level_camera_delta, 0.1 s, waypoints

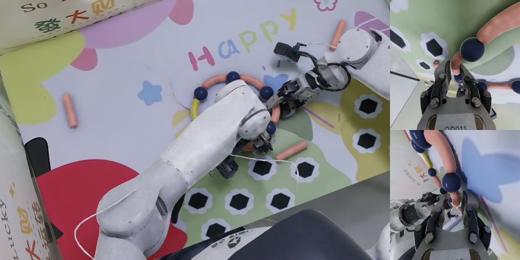R 192 1254 350, -74 57 -35, 61 79 0, 32. L 156 1259 263, 24 97 -7, -58 21 79, 20. Camera 1282, 0 97 23, 100 0 0

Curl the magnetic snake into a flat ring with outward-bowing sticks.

R500500501500500500501 L499502499500500500486
